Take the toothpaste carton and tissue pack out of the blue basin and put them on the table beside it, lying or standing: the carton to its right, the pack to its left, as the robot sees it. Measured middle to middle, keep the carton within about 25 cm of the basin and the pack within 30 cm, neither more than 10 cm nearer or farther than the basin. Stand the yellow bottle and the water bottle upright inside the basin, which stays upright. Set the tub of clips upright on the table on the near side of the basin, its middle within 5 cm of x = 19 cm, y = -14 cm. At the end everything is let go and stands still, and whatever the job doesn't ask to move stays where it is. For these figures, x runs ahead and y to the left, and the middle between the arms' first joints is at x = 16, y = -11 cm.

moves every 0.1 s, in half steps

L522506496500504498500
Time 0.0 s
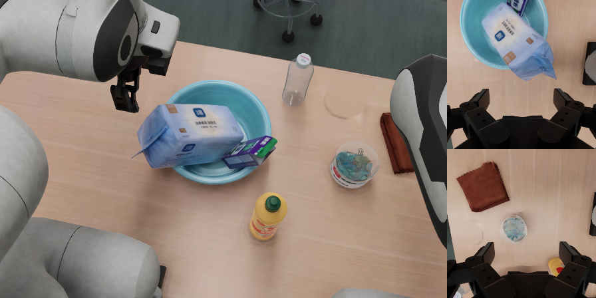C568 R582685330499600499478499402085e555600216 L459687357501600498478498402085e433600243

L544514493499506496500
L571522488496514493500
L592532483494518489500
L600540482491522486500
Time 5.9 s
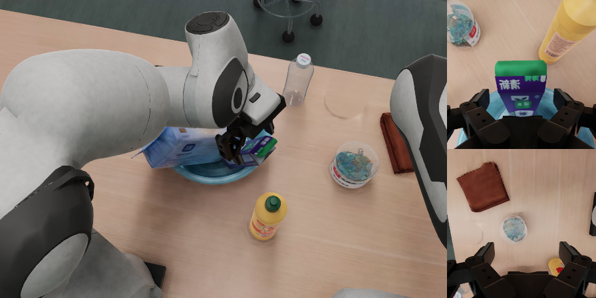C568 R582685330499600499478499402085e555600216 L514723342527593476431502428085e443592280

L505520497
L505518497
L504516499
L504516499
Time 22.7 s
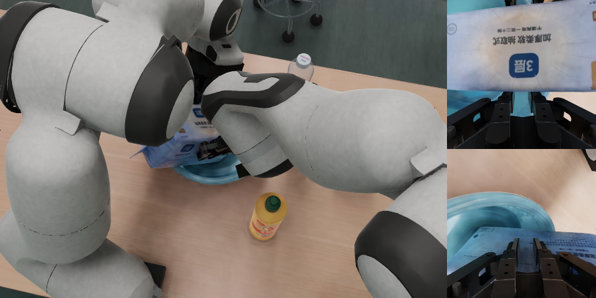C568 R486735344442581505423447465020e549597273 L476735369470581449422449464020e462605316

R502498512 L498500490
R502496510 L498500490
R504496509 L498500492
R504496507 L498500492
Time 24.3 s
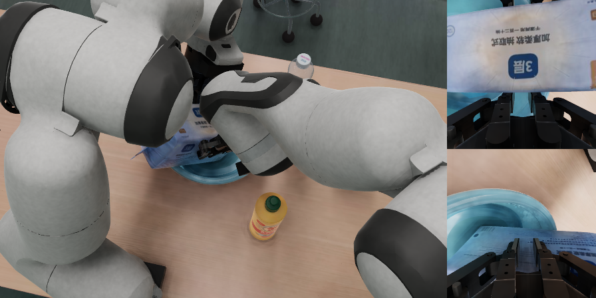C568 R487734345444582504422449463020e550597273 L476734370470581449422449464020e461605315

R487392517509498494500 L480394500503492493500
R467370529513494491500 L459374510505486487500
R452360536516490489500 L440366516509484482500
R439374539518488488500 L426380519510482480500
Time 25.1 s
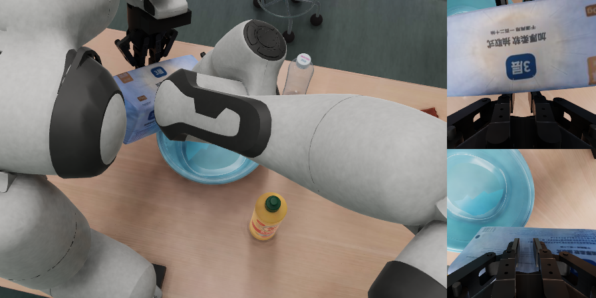C568 R473709357457590512422470445020e550595265 L456708379489590459422467447020e445596300

R435480542515486483500 L437484523513478475500
R429504541515486483500 L440500525515478472500
R422518538515484483500 L438510525517476472500
R421534532513484483500 L437520523517476472500
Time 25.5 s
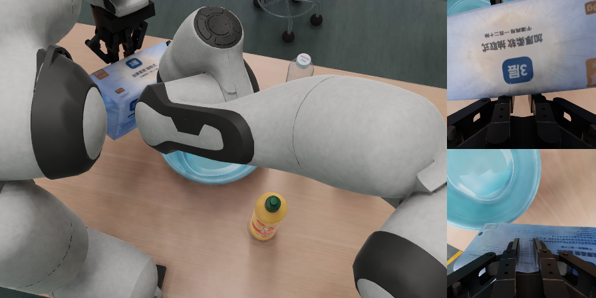C568 R463708363466593517425484436020e547597272 L443709383502594466424479438020e441595297

R422542530513484483500 L439526521517478472500
R428548527513484483500 L444534517519478472500
R433552524513484483500 L448538517519478472500
R439558523513486485500 L454546515517478472500
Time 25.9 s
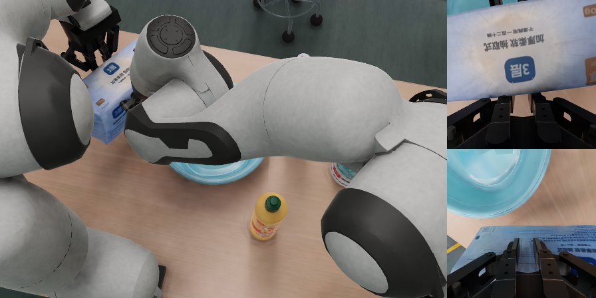C568 R454716367474594521431497428020e542602283 L432716385515596476429494430020e438595297

R441560522515486485500 L456552515515480472500
R445562521515488485500 L462562516513480475500
R448564523514488487500 L465572519512482477500
R453564522514488487500 L471582520510482480500
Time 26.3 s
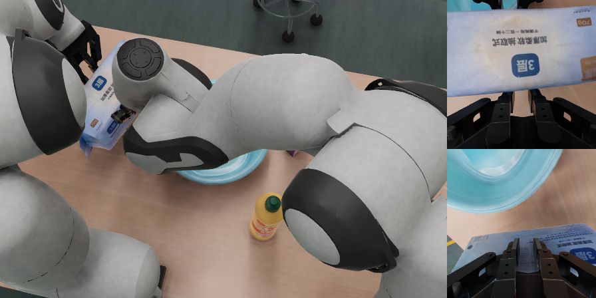C568 R448728370481595526438509422020e534609290 L425725385528595486436508424020e436596300

R457566521512490489500 L476590521511484482500
R465562517511492492500 L484588520507486484500
R470556514511494494500 L488586519505488487500
R476544511509496496500 L494574522504492491500
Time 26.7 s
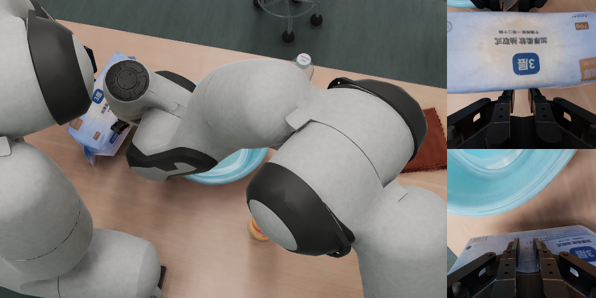C568 R445741371485594530443517419020e526616294 L421737384535593493441516421020e436599308

R480534510508498498500 L500566522503494493500
R482522510 L505554524503496493500
R483514508e472514493 L507548523501496494500
R481506506e475510489 L507542523
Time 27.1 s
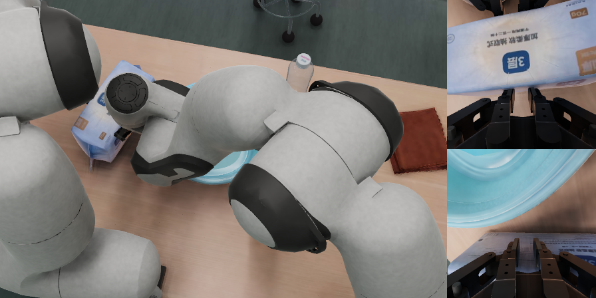C568 R445748372487594532445520419020e522620296 L421744384537593495443518420020e437601314

R480502504501504506500 L505540524
R487498498499504504500 L501536524
R493498493497504505500 L497534527
R494496493497504505500 L497532527
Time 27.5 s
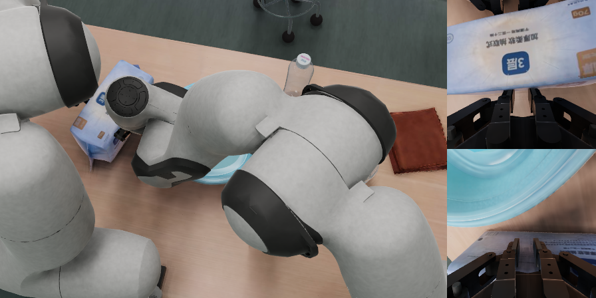C568 R445749372486593533445521419020e520621295 L420745385537593496443519420020e436602315

R500496490497504505500e491494484 L494532530
R505496485496504503500e492490479 L490530533
R510494480 L487528535
R512494477 L487526535
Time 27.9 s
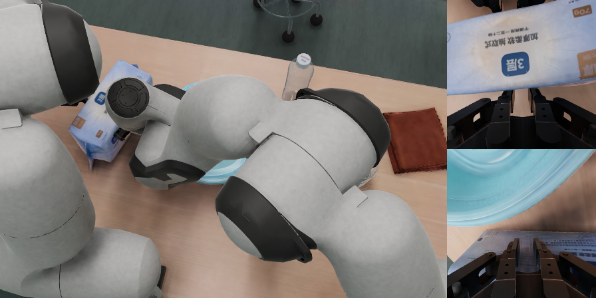C568 R444749373486593534445521419020e518621293 L420745385537593495443518420020e436602316

R514494477496504503500 L491524535
R514494479494504501500 L493520534
R514494479494504501500 L493516534
R514492479494504501500 L493514534
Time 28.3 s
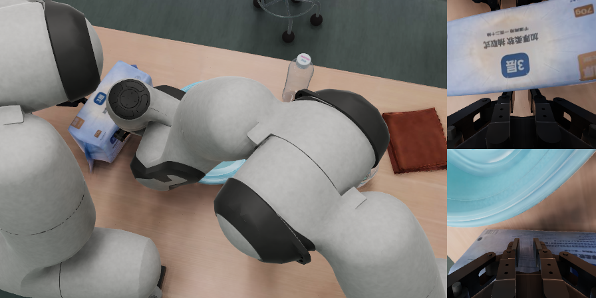C568 R444749373485593534445521419020e518621293 L419747385537593494443518420020e436603318

R514492479494504501500 L493514534
R514492479496504501500 L493512534
R512490479 L492510530
R511490483 L491506526
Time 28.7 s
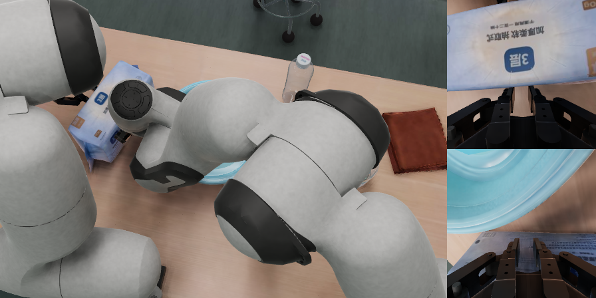C568 R445750371484593533443519420020e518621293 L420749387539592493444518419020e437605321

R510488488 L490500520
R509490494 L488494513
R508494498 L491490504
R506500501 L494490499
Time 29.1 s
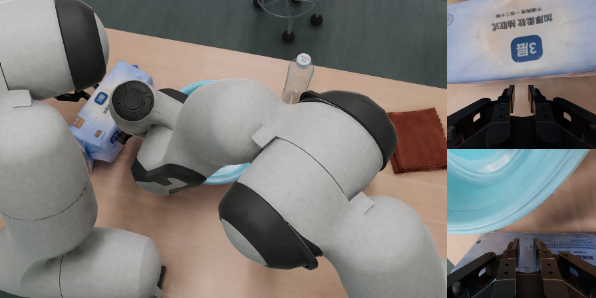C568 R446748370484593533443519420020e519619291 L419749390539592494443518420020e437606323

R502504502 L497492495
R500506502 L499492494
R498504502 L501492496
R496504503 L501492496
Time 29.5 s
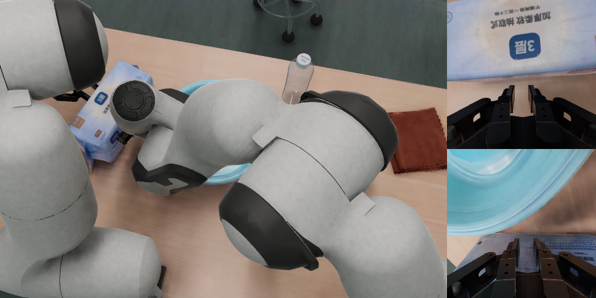C568 R446748370485593533443519420020e519618291 L418749390538592494444518419020e437606323

R496504503 L503494495
R498504502 L503494495
R499504504 L503494495
R497504505 L503496493
R497502505 L503498493
R497502505 L503500493
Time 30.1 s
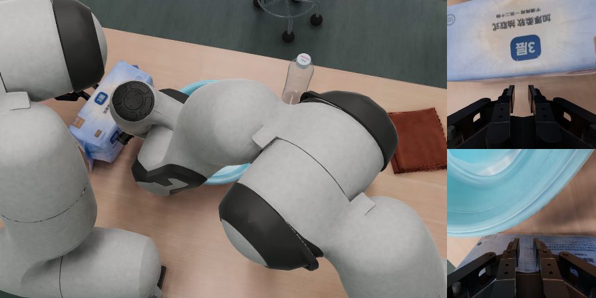C568 R446748369485593533443519420020e519618291 L418748390539592495444519419020e436606322

R497502505 L501500496
R497502505
R495502505
R495502505
R497502505
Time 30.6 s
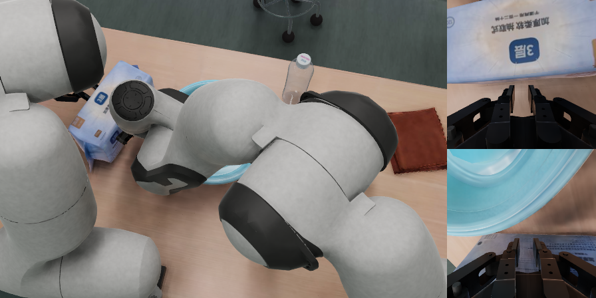C568 R446748370485593533443519420020e519619291 L418748389539592495444519419020e436606322

R496504503
R498504502
hold
hold
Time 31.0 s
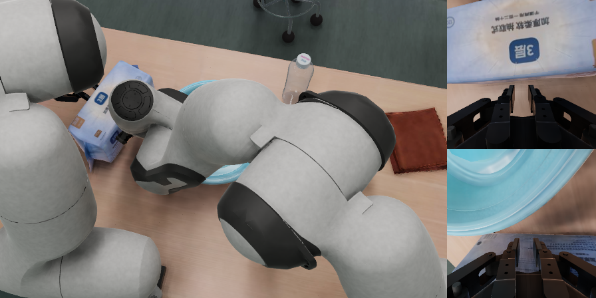C568 R446749370485593533443519420020e519619291 L418748389539592495444519419020e436605321

hold
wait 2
R502478500 L498476500
R502458498 L496450501
R505424497 L496410501
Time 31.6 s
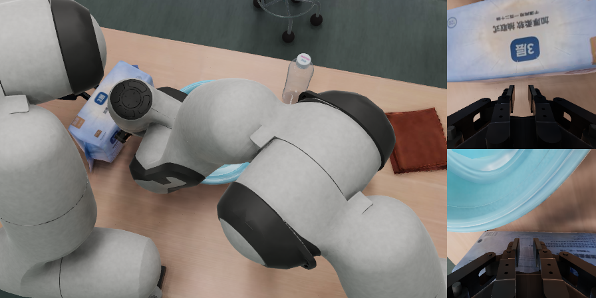C568 R445748371485593533443519420020e519619291 L418747390538592495443519420020e437605321

R509396492 L500376500
R520376480496498499500 L530366498496498499500
R530370469494496499500 L556368497
R546388456494494499500 L578398494494498499500
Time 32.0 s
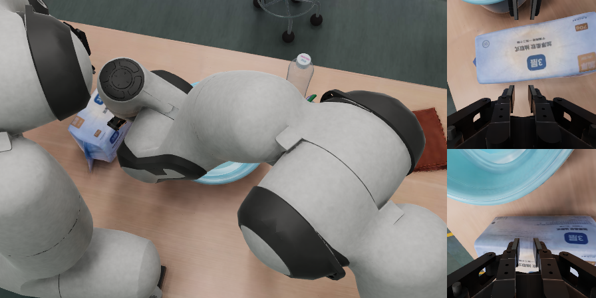C568 R445732372485593533444520419020e525612287 L421728392538592496442520421020e436598308

R560408445493492497500 L590426490492498502500
R570432435493492497500 L591452487490500502540
R573444430491492498500 L589466488490500502540
R575450428491490498540 L587472488490500502540
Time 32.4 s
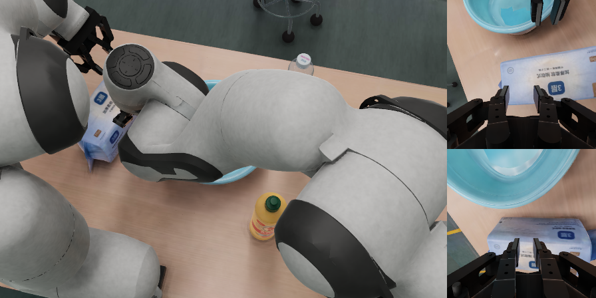C568 R451722367485594530448518417020e533605281 L435719392538592494441519422040e437596299

R577450427491490496540 L586472491489500504540
R579450427493490495540 L586472491489500504540
R581450426493490495540 L588472490489500504528
R580452424493488495539 L588472492491500504517
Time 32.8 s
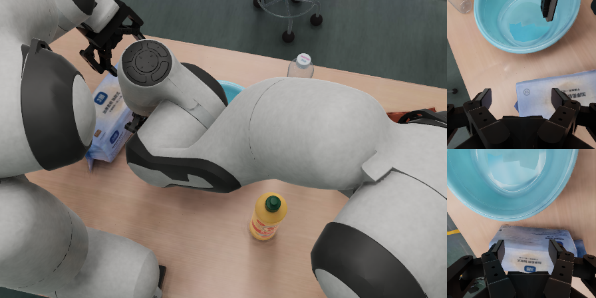C568 R457716361486595527452517414059e539600275 L447716393537592491439517422080e438595297

R582454424493488495526 L586474493491500504506
R582456424493488495513 L586476493489500504500
R583456426493488495500 L585476495489500504500
R583458426493486497500 L585478497489500504500
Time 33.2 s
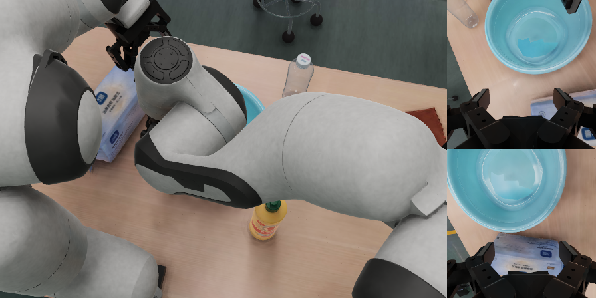C568 R466710354486597522458514411085e547596267 L461714392537592488438515423085e440595296

R583460426493486497500 L586476501489500506500
R585464426493486495500 L589478504489500506500
R585466427493488495500 L589478504489500506500
R585468427493488495500 L589482506489502504500
